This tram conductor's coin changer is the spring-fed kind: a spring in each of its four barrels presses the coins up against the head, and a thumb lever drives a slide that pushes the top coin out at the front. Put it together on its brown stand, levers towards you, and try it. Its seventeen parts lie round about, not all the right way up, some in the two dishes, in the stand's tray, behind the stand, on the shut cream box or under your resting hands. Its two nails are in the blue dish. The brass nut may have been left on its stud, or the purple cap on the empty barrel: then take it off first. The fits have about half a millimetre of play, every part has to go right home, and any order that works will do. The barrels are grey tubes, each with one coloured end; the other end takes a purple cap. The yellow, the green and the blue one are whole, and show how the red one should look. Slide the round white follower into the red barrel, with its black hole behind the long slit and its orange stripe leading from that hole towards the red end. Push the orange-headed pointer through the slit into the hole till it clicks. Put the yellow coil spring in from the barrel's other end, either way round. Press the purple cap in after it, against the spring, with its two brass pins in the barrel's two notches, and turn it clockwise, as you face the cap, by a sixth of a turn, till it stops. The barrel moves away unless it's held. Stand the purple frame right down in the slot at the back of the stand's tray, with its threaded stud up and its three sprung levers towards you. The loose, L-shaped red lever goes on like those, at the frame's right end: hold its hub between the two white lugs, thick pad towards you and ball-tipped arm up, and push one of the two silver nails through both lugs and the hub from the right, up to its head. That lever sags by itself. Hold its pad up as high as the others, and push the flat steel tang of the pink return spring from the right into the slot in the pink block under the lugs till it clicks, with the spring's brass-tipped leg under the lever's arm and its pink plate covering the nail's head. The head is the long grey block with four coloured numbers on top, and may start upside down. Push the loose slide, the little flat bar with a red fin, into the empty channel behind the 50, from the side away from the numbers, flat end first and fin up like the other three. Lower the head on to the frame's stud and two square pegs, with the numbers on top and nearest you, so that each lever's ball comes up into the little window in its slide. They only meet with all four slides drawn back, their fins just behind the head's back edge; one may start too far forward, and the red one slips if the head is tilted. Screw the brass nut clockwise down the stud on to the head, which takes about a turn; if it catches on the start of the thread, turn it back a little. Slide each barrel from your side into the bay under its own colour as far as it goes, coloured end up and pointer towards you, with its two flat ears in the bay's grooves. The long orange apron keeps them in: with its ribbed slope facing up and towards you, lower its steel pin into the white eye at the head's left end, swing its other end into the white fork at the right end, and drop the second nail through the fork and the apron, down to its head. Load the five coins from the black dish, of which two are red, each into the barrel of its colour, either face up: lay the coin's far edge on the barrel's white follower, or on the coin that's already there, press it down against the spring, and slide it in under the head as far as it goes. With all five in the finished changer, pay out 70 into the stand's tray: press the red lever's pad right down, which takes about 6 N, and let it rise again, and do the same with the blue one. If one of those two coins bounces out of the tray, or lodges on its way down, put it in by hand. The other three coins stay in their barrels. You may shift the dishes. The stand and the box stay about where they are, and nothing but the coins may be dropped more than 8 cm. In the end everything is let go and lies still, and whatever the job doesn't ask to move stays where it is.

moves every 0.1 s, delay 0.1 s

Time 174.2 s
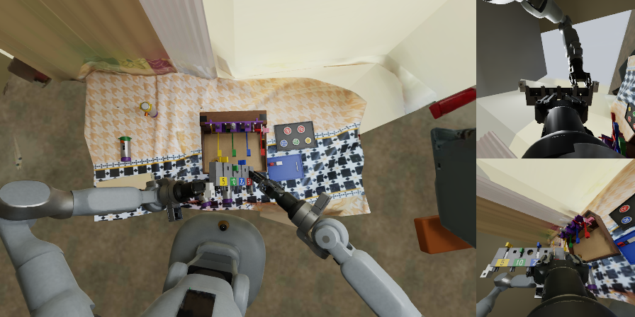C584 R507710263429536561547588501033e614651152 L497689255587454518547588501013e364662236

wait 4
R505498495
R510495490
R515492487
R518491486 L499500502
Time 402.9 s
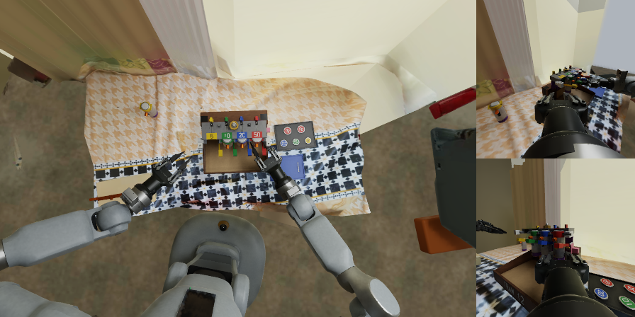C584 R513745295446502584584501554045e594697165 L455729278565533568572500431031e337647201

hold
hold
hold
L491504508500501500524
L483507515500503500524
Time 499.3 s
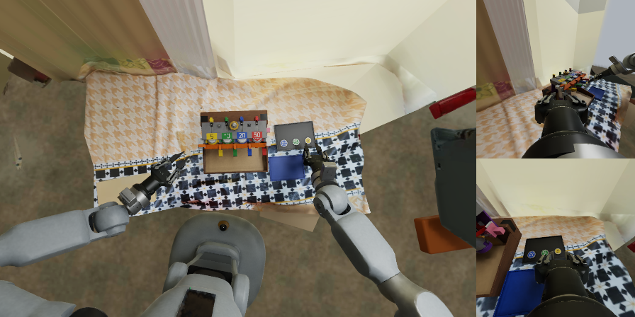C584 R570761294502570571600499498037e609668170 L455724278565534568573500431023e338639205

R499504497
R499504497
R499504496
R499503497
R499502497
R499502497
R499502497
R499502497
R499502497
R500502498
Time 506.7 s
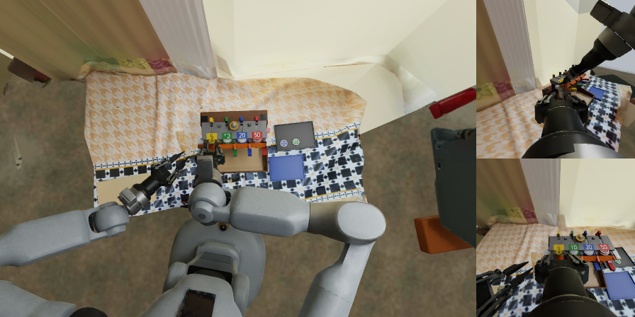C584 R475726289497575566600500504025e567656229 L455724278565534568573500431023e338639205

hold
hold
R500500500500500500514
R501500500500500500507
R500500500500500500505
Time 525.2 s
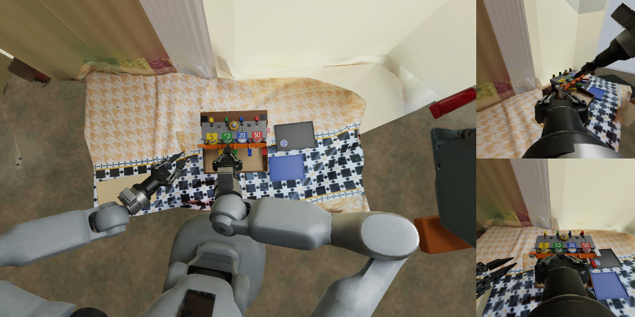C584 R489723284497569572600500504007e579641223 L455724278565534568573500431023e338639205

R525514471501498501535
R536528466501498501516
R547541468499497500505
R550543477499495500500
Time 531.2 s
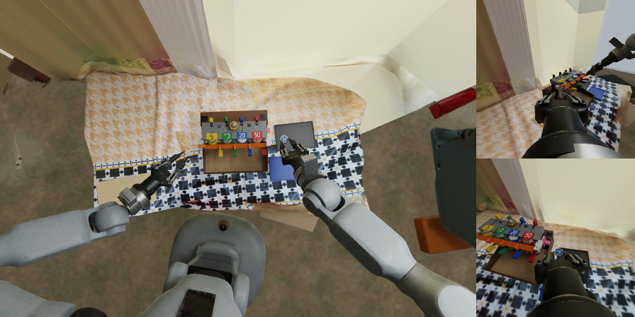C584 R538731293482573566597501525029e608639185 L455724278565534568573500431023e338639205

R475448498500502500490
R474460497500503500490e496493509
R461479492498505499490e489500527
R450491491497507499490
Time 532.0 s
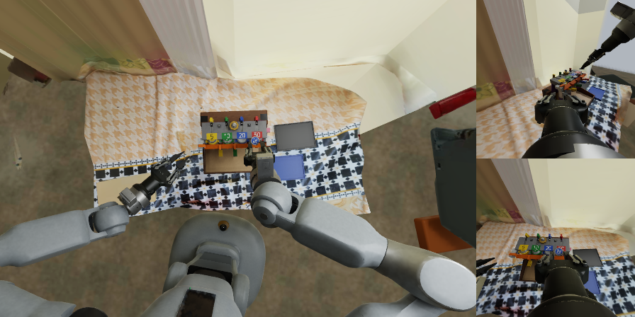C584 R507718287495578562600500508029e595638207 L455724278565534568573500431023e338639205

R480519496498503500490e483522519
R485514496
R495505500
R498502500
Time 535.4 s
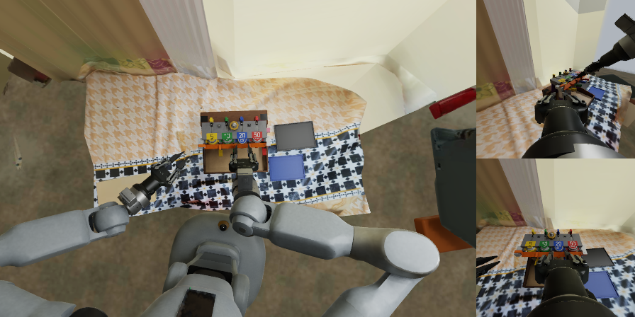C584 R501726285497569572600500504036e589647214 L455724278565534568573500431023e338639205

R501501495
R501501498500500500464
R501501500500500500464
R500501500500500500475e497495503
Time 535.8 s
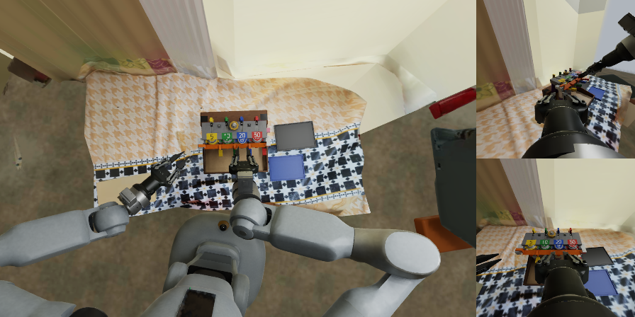C584 R502726284497569572600500504006e590647214 L455724278565534568573500431023e338639205

R500502501500500500494e497494504
R500501503
R500501504
R501500503
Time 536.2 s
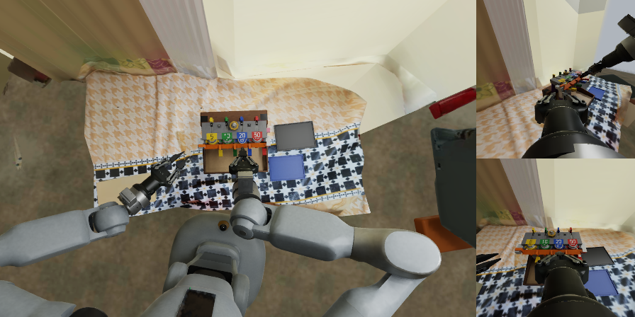C584 R502727285497569572600500504000e589646214 L455724278565534568573500431023e338639205

hold
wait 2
R500500503
R500500505
R500499506
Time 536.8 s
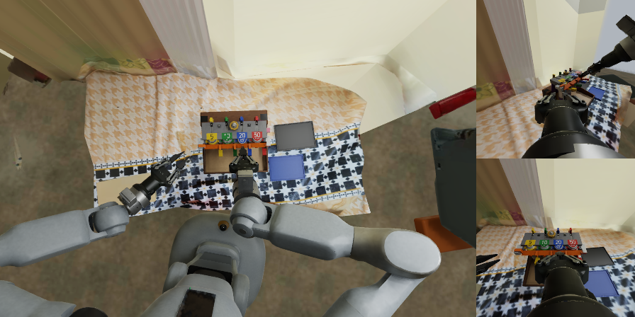C584 R502727286497569572600500504000e589646214 L455724278565534568573500431023e338639205

R500498507
R499498505
R499498506
R499498507
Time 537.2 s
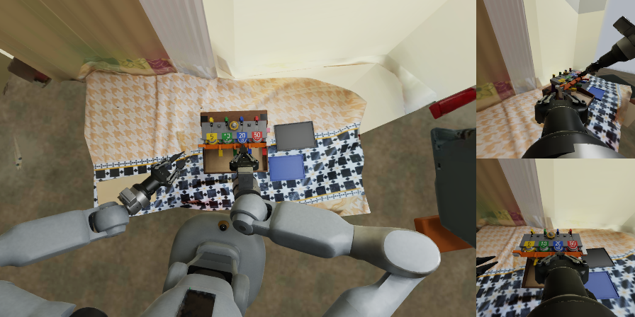C584 R502727287497569572600500504000e589646215 L455724278565534568573500431023e338639205

R499498507
R499497504
R499498502
R499498502
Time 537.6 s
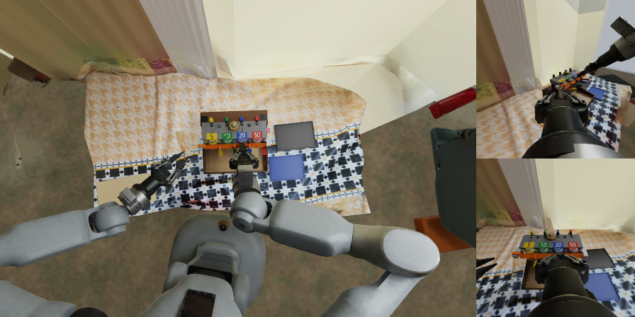C584 R502727288497569572600500504000e589645214 L455724278565534568573500431023e338639205

R499498502
R499498502
R499498502
R500498502
R500498502
R500499501
R500499501
R500498501
R500498501
R500499502
R500499501
R500498501
R500498501
R500493493
R500487484
R505489483499494499500
R511495486497489499500
R529506494496481499500
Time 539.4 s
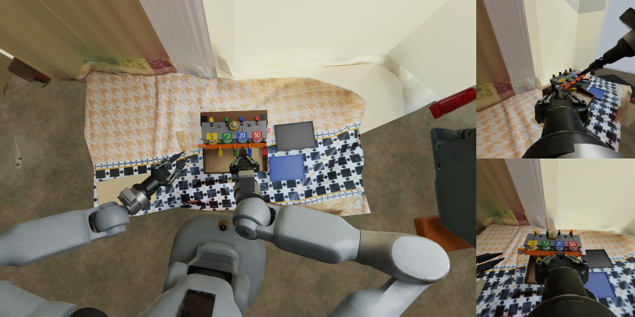C584 R503723283492570571599499512000e595642207 L455724278565534568573500431023e338639205

R538515498494472498500
R548518500494476497500
R542515503495481498500e518496462
R530512502496487498500e509498479
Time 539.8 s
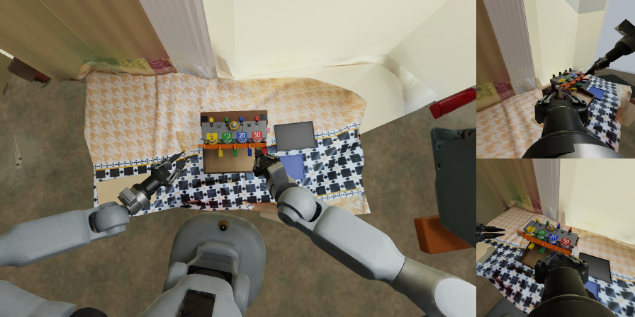C584 R515728282467576557586500551000e606637191 L455724278565534568573500431023e338639205

R522508503498492499500
R510504500499495500500
R507503500
R501502499
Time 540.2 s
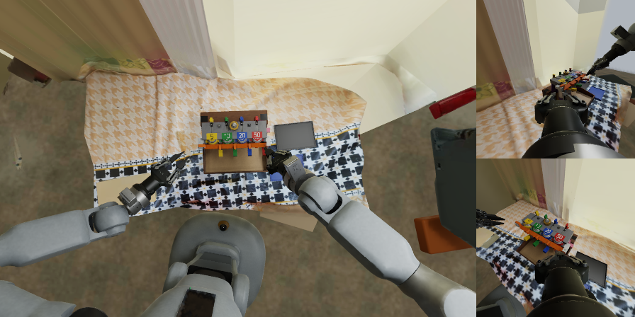C584 R521730284463576553582500557000e608636186 L455724278565534568573500431023e338639205

R501502498
R501502498
R500502498
R500502498
R501502498
R501502498
R500502498
R500502498
R501502498
R501502498
R500506496
R501511494
R501514493
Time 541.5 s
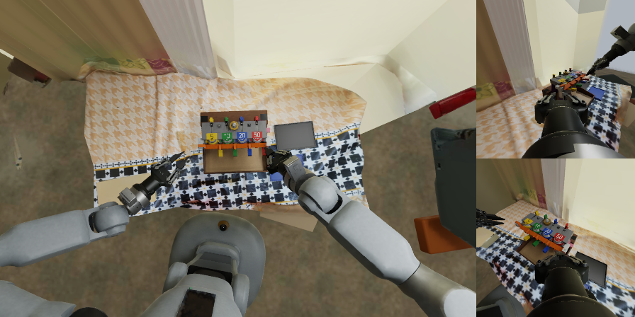C584 R521731284463576553582500557000e608637186 L455724278565534568573500431023e338639205

R501514492499501500500
R500514494
R500514494e499499503
R500514494e498499504
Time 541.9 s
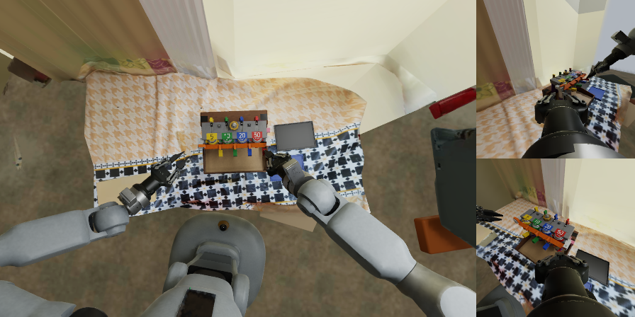C584 R521735282463576554583500556000e608638187 L455724278565534568573500431023e338639205

R501515494
R502517495
R502518495
R502514495
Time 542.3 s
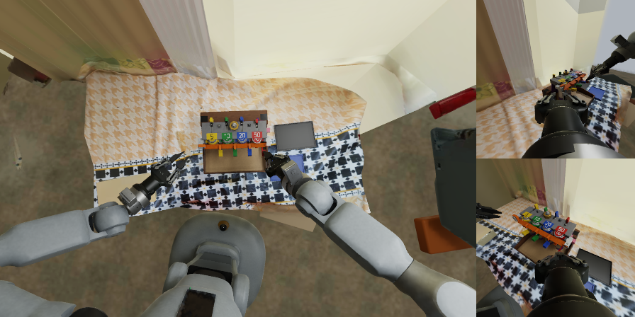C584 R520739282463576554582500557000e607638188 L455724278565534568573500431023e338639205

R502512495
R502512496
R502513496
R502511496
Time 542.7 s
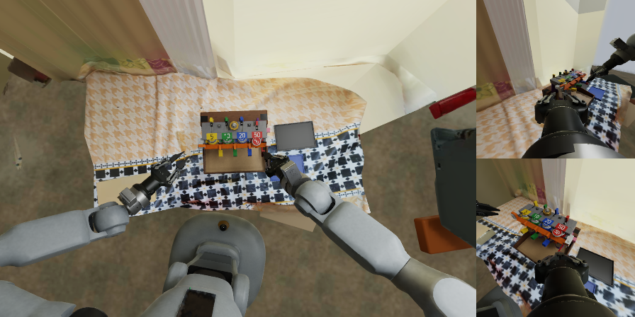C584 R520741282463576554582500557000e607639189 L455724278565534568573500431023e338639205

R502510496
R502510496
R502511496
R502511497
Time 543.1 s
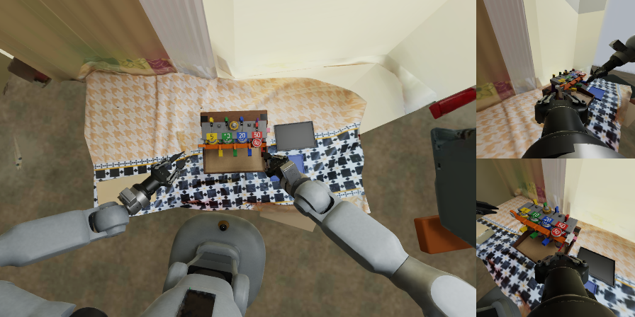C584 R520743282463576554582500557000e606640190 L455724278565534568573500431023e338639205

R502509496
R502507496
R502506496
R502506496
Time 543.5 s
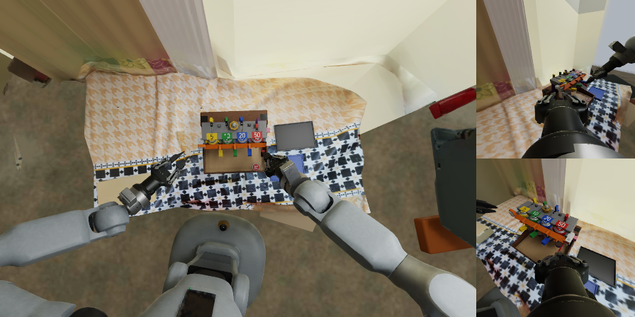C584 R520744282463576554582500557000e606640190 L455724278565534568573500431023e338639205

R502506496
R502506496
R502505496
R501503497
R501503498
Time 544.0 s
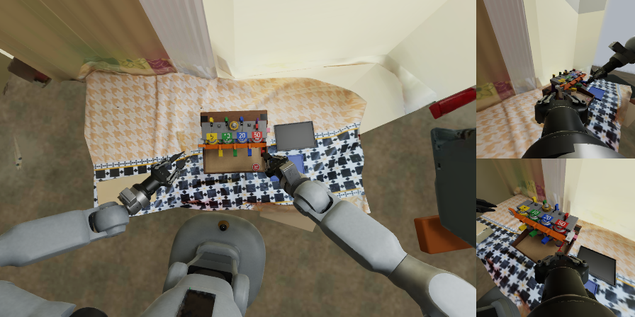C584 R521745282463576553583500556000e606640190 L455724278565534568573500431023e338639205

R501503498
R501503498
R501503498
R501503498
R501502498
R501501498
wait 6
R501492498
R501484497
R499476502
R496472506
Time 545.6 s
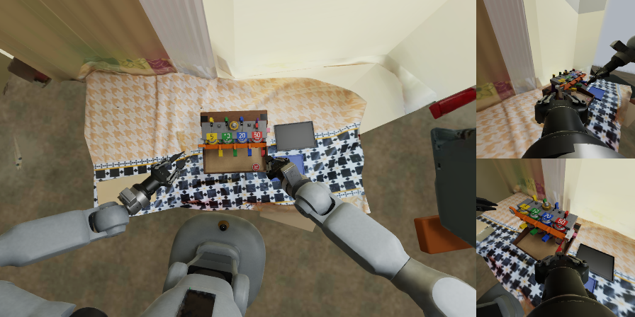C584 R522742279465578551583501556000e607639188 L455724278565534568573500431023e338639205

R496470509
R496470511
R486477510
R477484508
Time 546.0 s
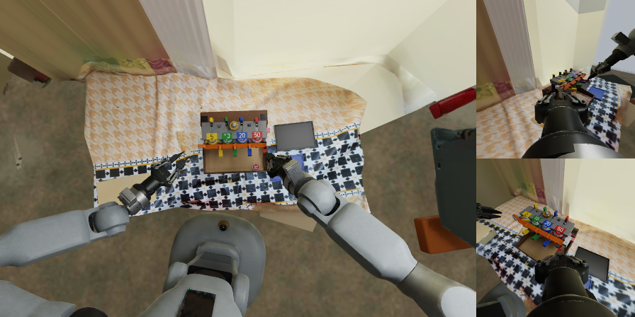C584 R521734282465578552583500555000e607636188 L455724278565534568573500431023e338639205

R476489504
R480491504
R483492504
R483492503
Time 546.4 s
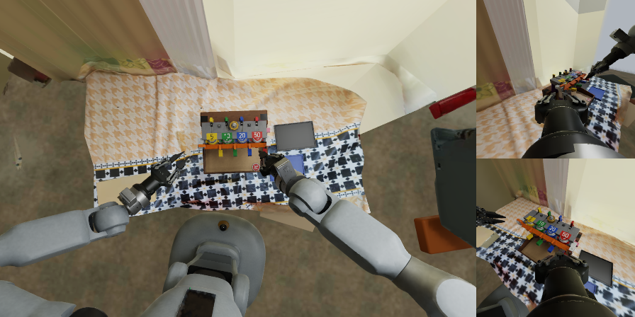C584 R515734281465578552583500556000e605636192 L455724278565534568573500431023e338639205

R486492503
R487492504e495492508
R488492504e495491509
R490492504
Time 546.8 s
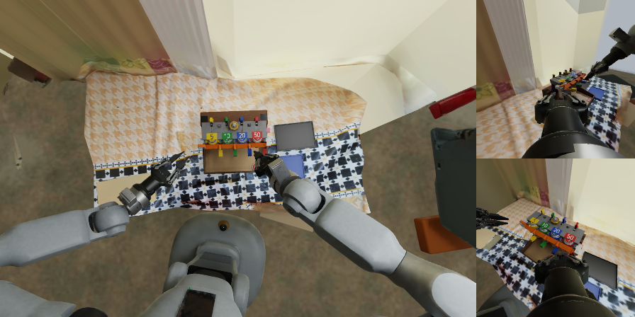C584 R511733281465578552583500556000e604635195 L455724278565534568573500431023e338639205

R490493503
R490493504
R492492504
R494492504
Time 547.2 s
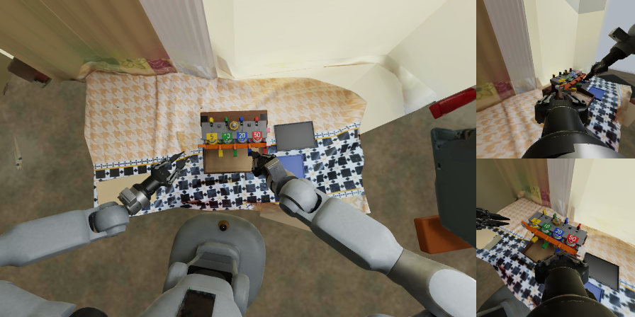C584 R509733281465578552583500556000e603634196 L455724278565534568573500431023e338639205

R495492504
R495492504
R495492504
R497494503
R498496502
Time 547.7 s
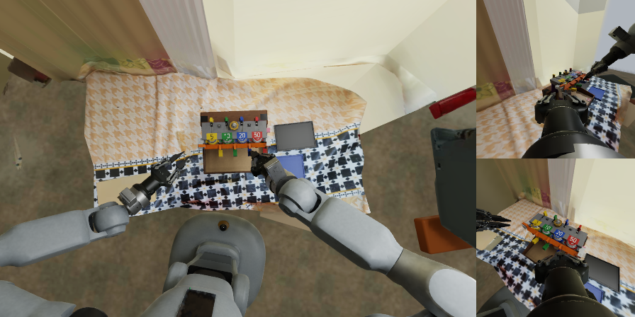C584 R509732282464577552583500556000e603634197 L455724278565534568573500431023e338639205

R499498501
R499498501
R499498501
R499498501
R499498501
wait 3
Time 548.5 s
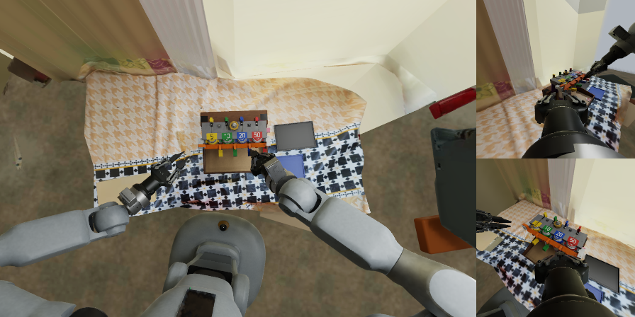C584 R508732282464577553583500556000e603634197 L455724278565534568573500431023e338639205

hold
R499504498
R498508496
R499512495
R501514495
R502514496
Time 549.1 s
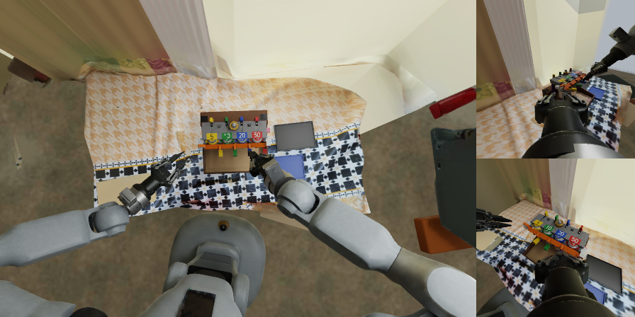C584 R507734281463576553582500557000e602635197 L455724278565534568573500431023e338639205

R502516496
R503518495
R503518495
R504517496
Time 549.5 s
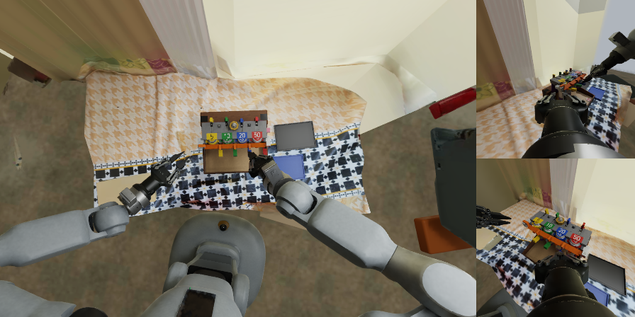C584 R507737281463576554582500557000e602637198 L455724278565534568573500431023e338639205

R504516496
R504514497
R504513497
R504513497
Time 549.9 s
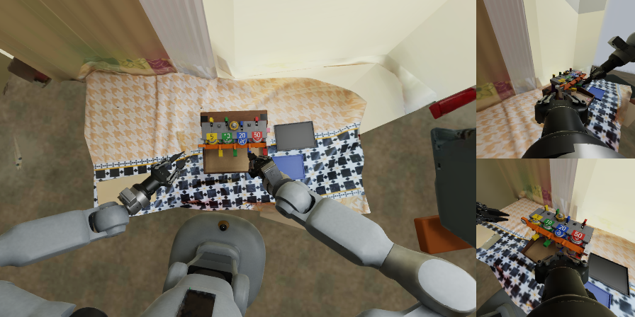C584 R507741281463576554582500557000e601639199 L455724278565534568573500431023e338639205

R504511497
R504511498
R504511498
R504509497e501507498
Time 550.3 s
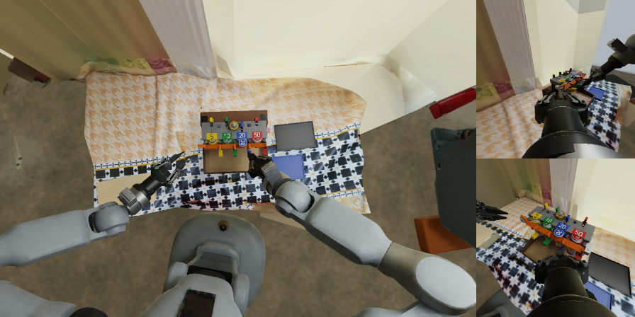C584 R507742281463576554582500557000e601640199 L455724278565534568573500431023e338639205

R504507497e502506497
R503506497
R504506498
R504505498
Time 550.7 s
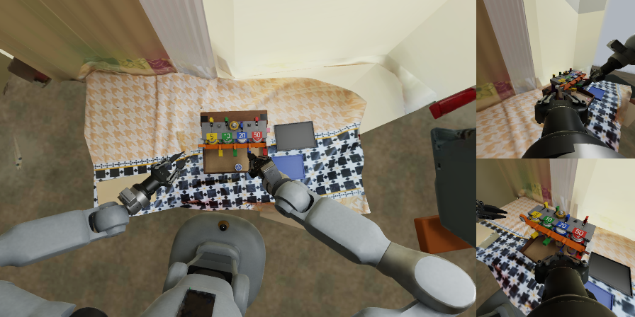C584 R507743281463576553582500557000e601641199 L455724278565534568573500431023e338639205

R504505497
R504505498
R503505498
R504505498
R504505498
R504505498
R504505498
R504505498
R503505498
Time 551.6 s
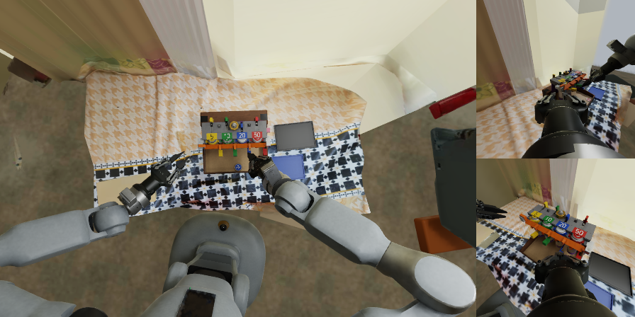C584 R507743281463576553582500557000e601641199 L455724278565534568573500431023e338639205

R502504498
R502503498
R502502499
R502502499
R502502499
R502502499
R502502499
hold
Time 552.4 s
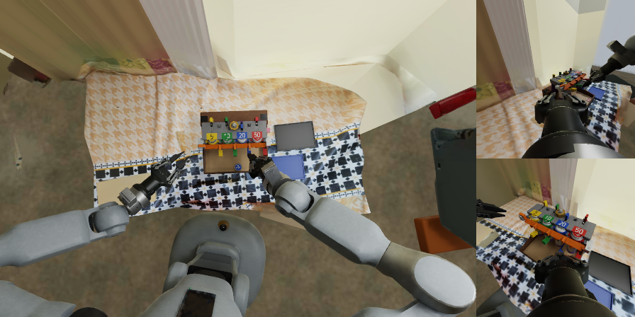C584 R507744281463576553582500557000e602641199 L455724278565534568573500431023e338639205

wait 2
R500493499
R501485498
R499478501
R496474504
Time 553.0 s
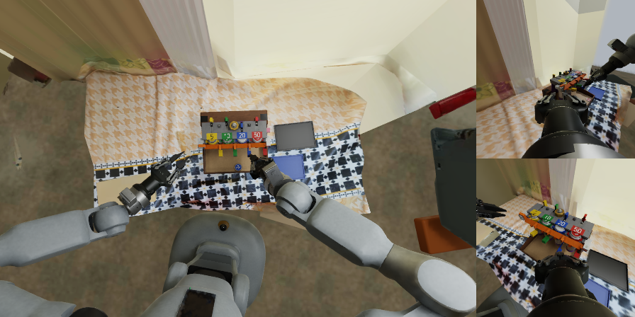C584 R509741279464578552583501556000e602639198 L455724278565534568573500431023e338639205

R495473507
R495473509
R501474508505498503540
R506474506507497505540
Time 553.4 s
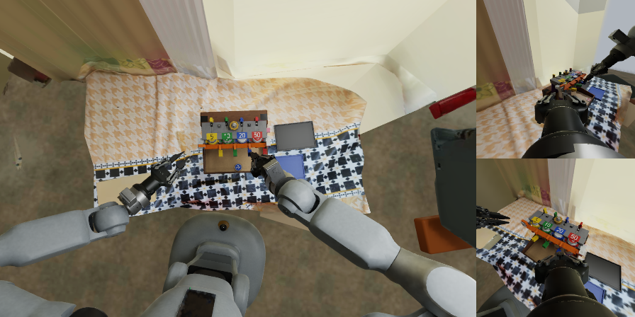C584 R509733282463576553582500557007e605637192 L455724278565534568573500431023e338639205

R524477501511495509532
R535477499515491513514
R547489497516492514500
R549495499517492514500e512521452
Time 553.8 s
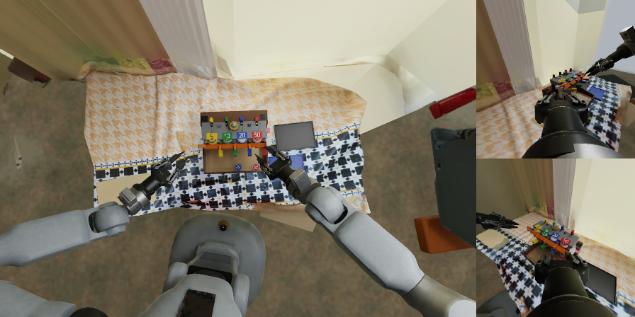C584 R521724281444556561574501567039e611639176 L455724278565534568573500431023e338639205

R543501498513493512500e506520469
R538499502511496510500
R524495504509497507500
R517497503506498504500
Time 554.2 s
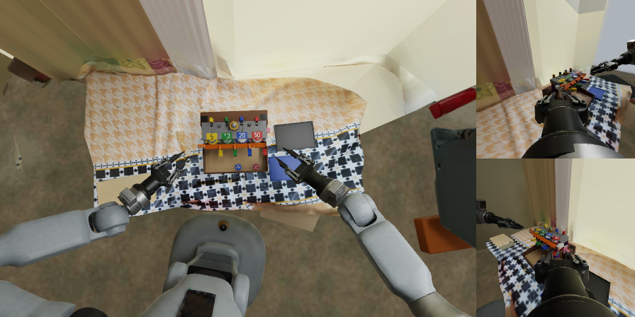C584 R535726280432538562568501573039e614644166 L455724278565534568573500431023e338639205

R506495503504498502500
R501495504
R496493503
R496493503
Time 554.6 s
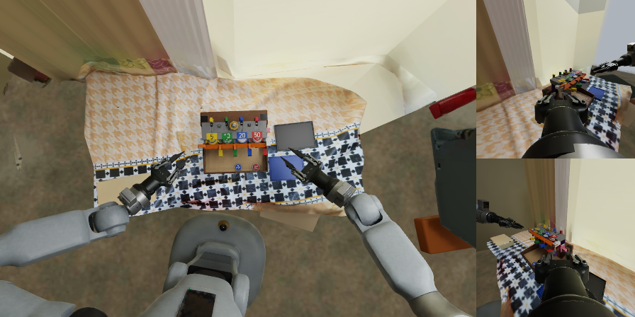C584 R538726280430536562567501574039e614645166 L455724278565534568573500431023e338639205

R496493503
R496493503
R496493503
R496493503
R497495502
R498496501
R499497501
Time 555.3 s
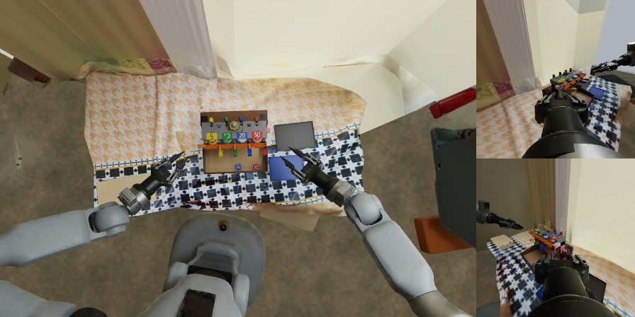C584 R537725281430535563567500574039e614645166 L455724278565534568573500431023e338639205

hold
hold
hold
hold
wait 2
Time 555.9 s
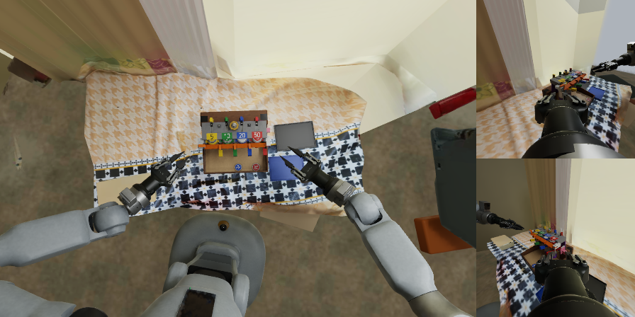C584 R537725281430534562567500575039e614645166 L455724278565534568573500431023e338639205

hold
hold
hold
hold
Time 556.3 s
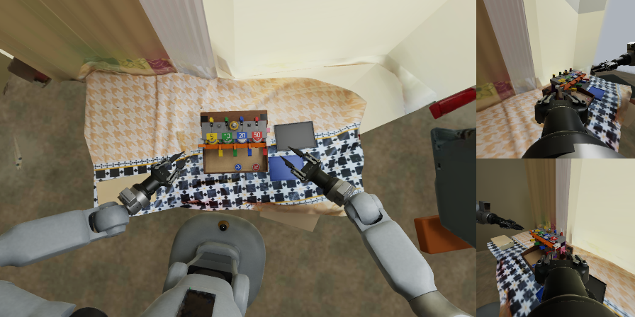C584 R537725281430534562567500575039e614645166 L455724278565534568573500431023e338639205

hold
hold
hold
hold
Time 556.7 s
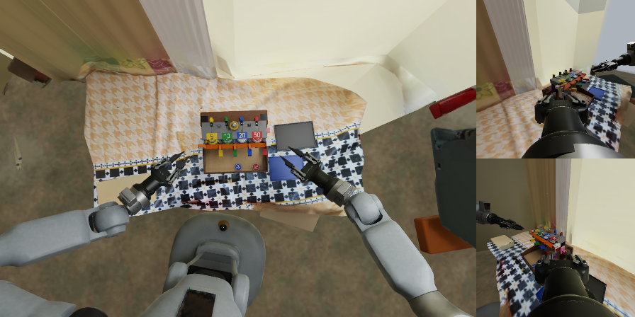C584 R537725281430534562567500575039e614645166 L455724278565534568573500431023e338639205

done
